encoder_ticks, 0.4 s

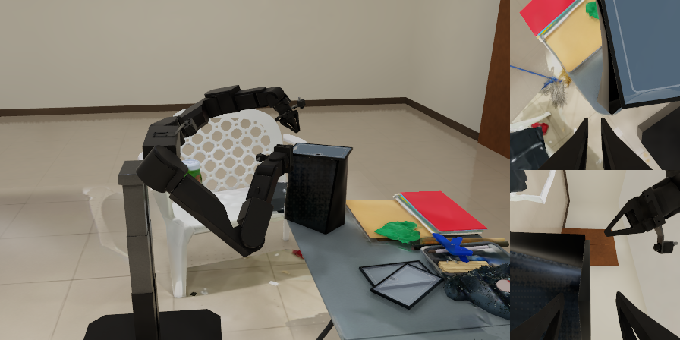R joints -50 11 41 -105 41 39 0, 591 104 343, 50 87 2, -4 0 100, 54. L joints 106 -54 -89 92 88 -1 -72, 645 271 390, 53 -17 -83, -58 -79 -21, 13. Torso joints 100. Base. Camera 270 -1754 958, 9 93 -34, 100 -10 0
1478,2170,2513,849,2517,2495,2047,54,3255,1431,1038,3092,3049,2041,1228,13,100,0,0,2048

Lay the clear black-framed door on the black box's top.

1505,2235,2477,772,2466,2527,2056,55,3255,1431,1037,3092,3049,2041,1228,14,100,0,0,2048
